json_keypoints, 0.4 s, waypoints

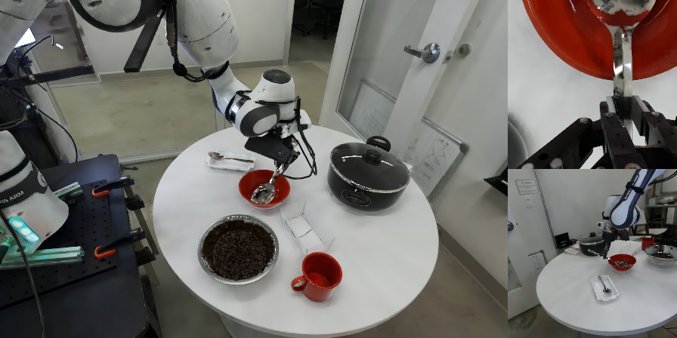R 675 18 78, 20 11 -97, -51 86 0, 20. Camera 260 -578 658, 36 68 -64, 90 -44 3
{"arm": {"points": [650.5, 4.5, 194.9, 684.8, 0.6, 78.2, 664.3, 35.5, 78.0]}}

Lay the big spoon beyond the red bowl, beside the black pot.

{"arm": {"points": [677.9, 20.9, 280.4, 702.2, 17.3, 162.5, 688.8, 32.1, 161.0]}}
